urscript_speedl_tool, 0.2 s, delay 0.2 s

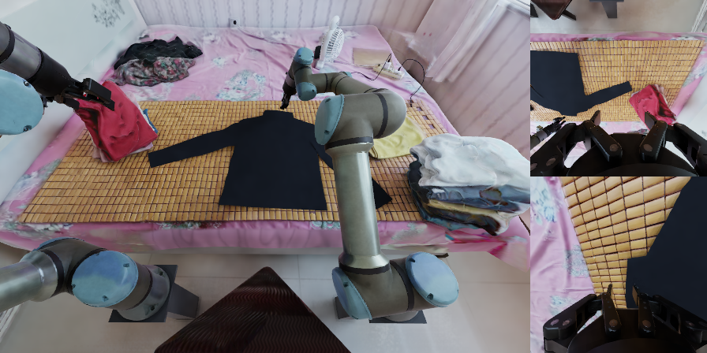R 92 698 990, -20 93 31, -19 27 -94, 44. L -440 344 480, 1 88 47, -100 0 1, 88. Camera 759, 0 81 59, 100 0 0

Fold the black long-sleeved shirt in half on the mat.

speedl(in_tool([-0.004, 0.002, 0.017, 0.00, 0.00, 0.00]), a=5) # right
rq_move(128) # right
speedl(in_tool([0.000, 0.000, 0.000, 0.00, 0.00, 0.00]), a=5) # left
rq_move(0) # left
